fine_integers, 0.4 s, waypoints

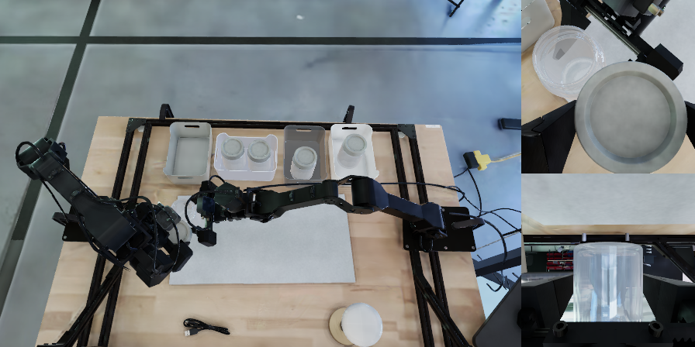R 2 237 88, -5 93 -35, -100 -4 1, 74. L -73 234 181, 36 -34 -87, -69 -73 0, 72. Camera -301 17 1019, 43 1 -90, 3 -100 0
207,23704,8833,-15058,14503,10514,7438,-7299,23377,18066,26656,-10626,6993,7189

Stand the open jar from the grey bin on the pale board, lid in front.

-2676,23597,6035,-18016,12099,12417,6306,-12197,23139,12480,28056,-7965,7355,5894
